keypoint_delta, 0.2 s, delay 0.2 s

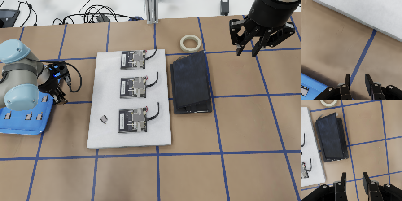R 232 419 329, 2 100 0, 99 -2 -15, 34. L -407 725 351, 0 100 0, 45 0 -89, 34. Camera 778, -4 91 42, 100 5 0

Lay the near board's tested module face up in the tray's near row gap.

R500500500496500501504500499 L603502459462500491539500508
